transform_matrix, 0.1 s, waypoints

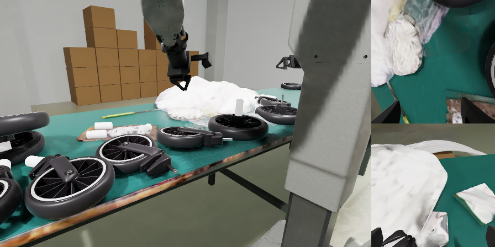R 427 -511 244, 92 -23 -32, -24 -97 1, 89. L 399 262 203, 35 -54 -77, -57 52 -63, 51. Camera -177 736 294, 73 -61 -31, -64 -77 1
right matrix: 0.315 -0.242 0.918 0.427 -0.074 -0.970 -0.231 -0.511 0.946 0.005 -0.324 0.244; gripper: 0.089
left matrix: -0.743 -0.572 0.348 0.399 -0.657 0.524 -0.541 0.262 0.127 -0.631 -0.766 0.203; gripper: 0.051

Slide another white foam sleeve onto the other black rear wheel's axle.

right matrix: 0.317 -0.250 0.915 0.427 -0.077 -0.968 -0.238 -0.524 0.945 0.005 -0.326 0.245
left matrix: -0.567 -0.749 0.344 0.422 -0.762 0.319 -0.563 0.311 0.312 -0.581 -0.752 0.188; gripper: 0.052
